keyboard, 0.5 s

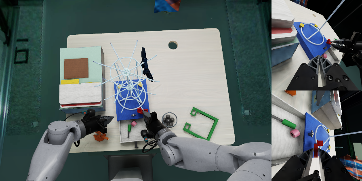R 38 1091 154, -46 57 68, -5 -78 62, 11. L -107 1080 128, 73 59 35, 68 -56 -48, 0. Camera 1163, 0 97 23, 100 0 0

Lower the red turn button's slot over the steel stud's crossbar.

R> a1 f8 w2 i2 q1 l1 x11
